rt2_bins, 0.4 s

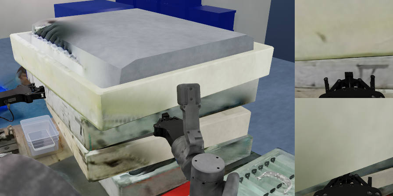R 563 -68 316, 71 70 0, 70 -71 0, 0. L 533 325 317, 92 -39 0, -39 -92 0, 0. Camera -90 -397 703, 79 46 -42, 51 -86 1

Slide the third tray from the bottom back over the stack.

0 131 132 129 128 128 128 255 134 128 129 128 128 127 255
